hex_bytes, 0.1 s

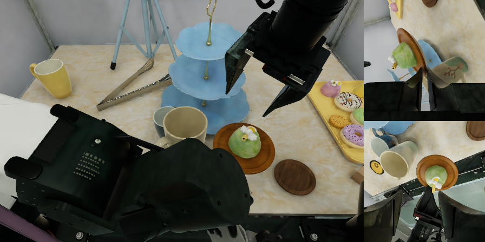R 102 231 265, -9 96 25, 78 23 -58, 62. L 59 321 199, 66 58 47, -49 81 -31, 8. Camera 477, -1 74 68, 100 2 0

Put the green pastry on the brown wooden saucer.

8048018057E28007F14EC8088638387F7800803FFF
